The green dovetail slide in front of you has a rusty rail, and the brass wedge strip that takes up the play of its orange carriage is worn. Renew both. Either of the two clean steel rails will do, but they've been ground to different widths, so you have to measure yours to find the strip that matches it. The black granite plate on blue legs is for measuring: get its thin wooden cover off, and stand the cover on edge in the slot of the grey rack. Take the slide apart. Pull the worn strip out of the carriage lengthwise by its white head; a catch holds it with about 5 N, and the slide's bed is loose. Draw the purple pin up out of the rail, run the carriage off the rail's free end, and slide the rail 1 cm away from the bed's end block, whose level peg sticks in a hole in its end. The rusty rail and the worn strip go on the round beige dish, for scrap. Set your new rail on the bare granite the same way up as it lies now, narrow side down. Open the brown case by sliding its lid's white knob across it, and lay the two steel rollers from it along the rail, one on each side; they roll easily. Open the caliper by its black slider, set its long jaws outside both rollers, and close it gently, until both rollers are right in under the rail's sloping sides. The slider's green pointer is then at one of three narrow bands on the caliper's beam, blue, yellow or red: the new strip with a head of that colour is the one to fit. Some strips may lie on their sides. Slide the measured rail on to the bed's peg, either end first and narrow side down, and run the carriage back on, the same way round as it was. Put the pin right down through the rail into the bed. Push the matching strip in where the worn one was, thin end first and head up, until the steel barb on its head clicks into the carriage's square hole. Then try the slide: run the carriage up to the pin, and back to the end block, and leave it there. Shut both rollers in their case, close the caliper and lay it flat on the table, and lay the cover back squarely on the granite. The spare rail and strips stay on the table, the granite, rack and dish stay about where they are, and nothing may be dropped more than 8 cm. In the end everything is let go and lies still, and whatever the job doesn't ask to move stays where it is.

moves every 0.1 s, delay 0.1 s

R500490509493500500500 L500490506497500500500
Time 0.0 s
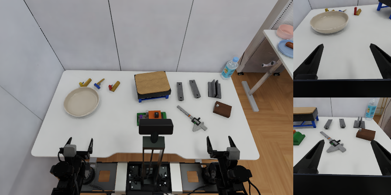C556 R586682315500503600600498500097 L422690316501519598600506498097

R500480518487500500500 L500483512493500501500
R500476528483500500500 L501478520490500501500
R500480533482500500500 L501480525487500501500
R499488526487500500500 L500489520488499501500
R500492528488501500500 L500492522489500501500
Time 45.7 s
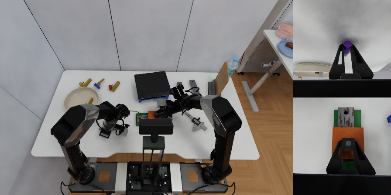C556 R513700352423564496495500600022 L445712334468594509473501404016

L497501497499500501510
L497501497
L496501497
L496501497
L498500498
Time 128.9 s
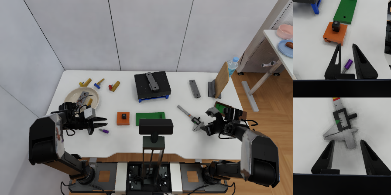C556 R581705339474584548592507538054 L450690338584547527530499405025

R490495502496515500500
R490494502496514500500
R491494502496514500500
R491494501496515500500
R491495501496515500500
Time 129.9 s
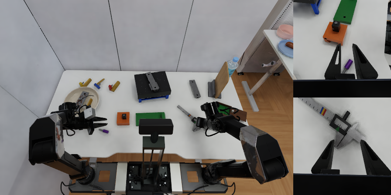C556 R576702340502592540597508475054 L450690338584547527530499405025

R493501501495516499500
R493503501495515500500
R494504501495515500500
R494506501495516500500
R494506501495516500500
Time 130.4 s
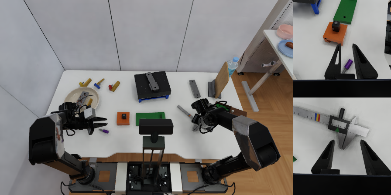C556 R574703340512595530586505449054 L450690338584547527530499405025

R494506501494516500500
R495506501494516499500
R496504501497509499500
R497501501
hold
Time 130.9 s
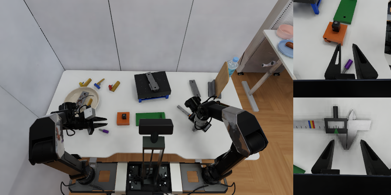C556 R572706340519597517569499428054 L450690338584547527530499405025

hold
hold
hold
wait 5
R501506500
R502510500500501500500
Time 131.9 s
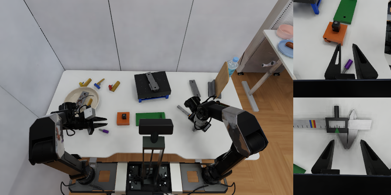C556 R572706340519597518569500428054 L450690338584547527530499405025

R503511499
R503510498
R502507499499501501500
R502507500
R502508500
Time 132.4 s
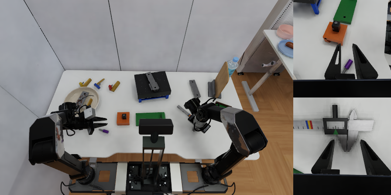C556 R572709340518597518569501427054 L450690338584547527530499405025

R501510499
R501508499
R501505500500501500492
R501503500500501500492
R501502500499500500484
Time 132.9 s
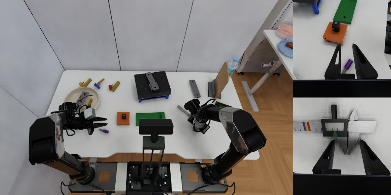C556 R572712340518597518568501427049 L450690338584547527530499405025

R501501500499500500484
R501501500500500500489
R501501500500500500495
R501501500500500500495
R501501500500500500495
R500501500500500500517
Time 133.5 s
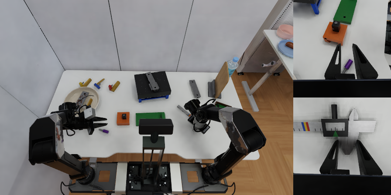C556 R573712340518597518568501427036 L450690338584547527530499405025

R500501499500500500517
R500500499500500500511
hold
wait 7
R499488501
R498475502500499500500
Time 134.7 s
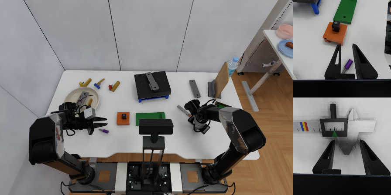C556 R573712339519597517568500427051 L450690338584547527530499405025

R488467513505493499500
R479466522508488499500
R473467527509485498500
R473468528510484498500
R470472529510484498500
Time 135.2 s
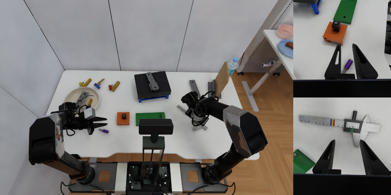C556 R566697347517594529579505439051 L450690338584547527530499405025

R470474529509485498500
R471479528508486498500
R472482526508487498500
R478487520506490499500
R477489521506490499500
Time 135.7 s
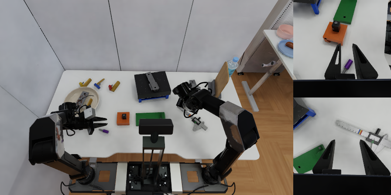C556 R553686360511588546591509460051 L450690338584547527530499405025

R476488524507489498500
R478490522506490499500
R477491522506490499500
R475491524507489498500
R476492522506490499500
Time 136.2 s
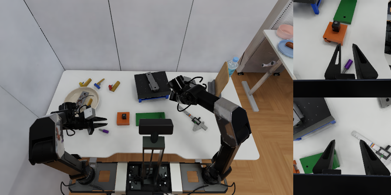C556 R543681371504582556597510478051 L450690338584547527530499405025

R476493522506490499500
R474492525507489499500
R476494522506491499500
R476497522505490499500
R474497524506488498500
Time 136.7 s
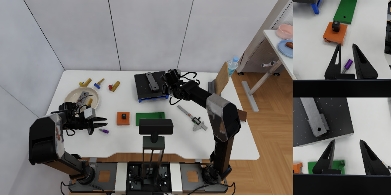C556 R532677382496576565600509496051 L450690338584547527530499405025

R477497521506491499500
R477500522506491499500
R474501526507488499500
R479503522506491499500
R483507519504493499500
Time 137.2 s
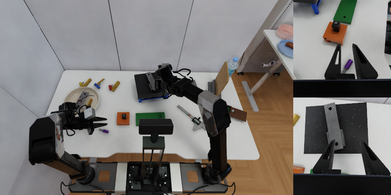C556 R521675393484568572599506516051 L450690338584547527530499405025

R484507517504493499500
R484506517504493499500
R490506513503495499500
R492505511502497500500
R494504509502497500500
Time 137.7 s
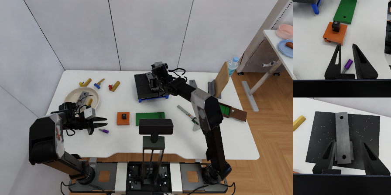C556 R513678399477564573596503527051 L450690338584547527530499405025

R494504508502497499500
R495504508502498499500
R495504508501498500500
R495504507501498500500
R496503507502498499500
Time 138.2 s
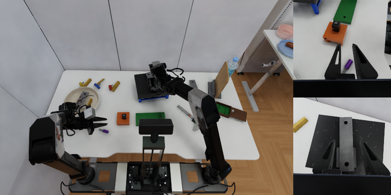C556 R510679402474562574595502532051 L450690338584547527530499405025

R497503505
R499502503
R500501502
hold
hold
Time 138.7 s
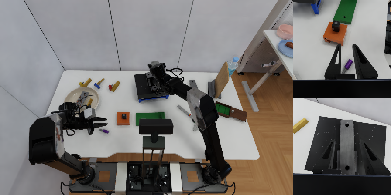C556 R509679404473561575594501533051 L450690338584547527530499405025

R501502501
R501502501
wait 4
R499507503500500500496
R498513504499499500500
R499517504
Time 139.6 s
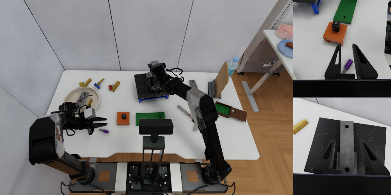C556 R509680405473560575594501534049 L450690338584547527530499405025

R500515504
R500511503
R499509501
R500509500
R500509500
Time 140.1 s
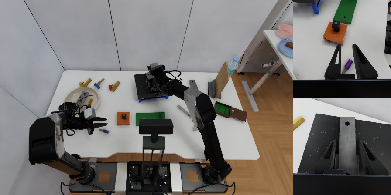C556 R508685406473561574594501534048 L450690338584547527530499405025

R500509501
R500506501
R500503500500500499494
R500500500500500499494
R500499499500500499493
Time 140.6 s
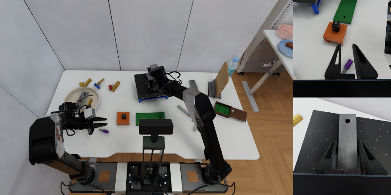C556 R508688406473561574594501534044 L450690338584547527530499405025

R499500499
R500500499500500500494
hold
R499500499500500500494
hold
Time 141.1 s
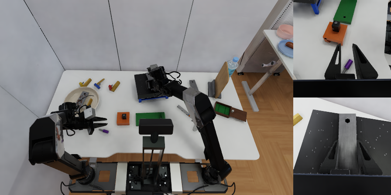C556 R508688406473562574594500534035 L450690338584547527530499405025

R500500500500500500466
R501500500500500500467
R500500500500500500468
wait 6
R500493500
R500486500
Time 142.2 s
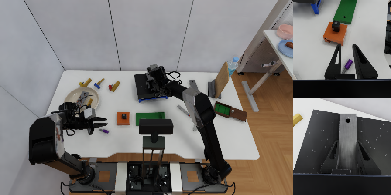C556 R508688406473562574594500534034 L450690338584547527530499405025

R500475500
R499464500
R494458491503494503490
R491454481505487504490
R490462470505483504490
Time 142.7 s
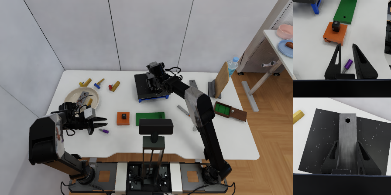C556 R509683403472567569592499539034 L450690338584547527530499405025

R491470466505482504490
R491481465504481504490
R491489465504482503490
R492493466504482503490
R490495465504481504490
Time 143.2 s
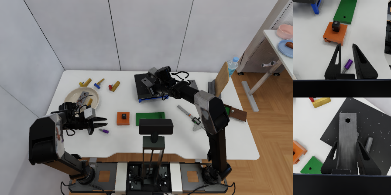C556 R505680386450566557575500566034 L450690338584547527530499405025

R491497466504481504490
R491498466504482504490
R491500466503482504490
R490501466504481504490
R492495480504488503490
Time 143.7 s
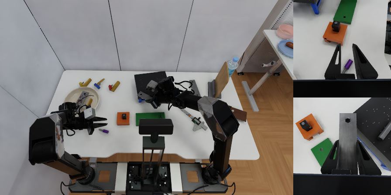C556 R502685371435565539553502585034 L450690338584547527530499405025

R493497481503488503490
R491499476504484504490
R491505471503481504490
R491507472503482503490
R493500485503489504490
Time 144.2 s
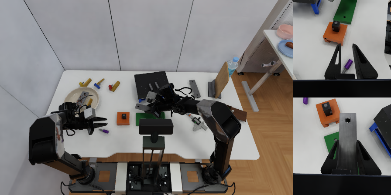C556 R500691357427565521529502596034 L450690338584547527530499405025

R494503490502489504490
R494505492503488503490
R495508493502489503490
R497506498502491503490
R498503503502493503490
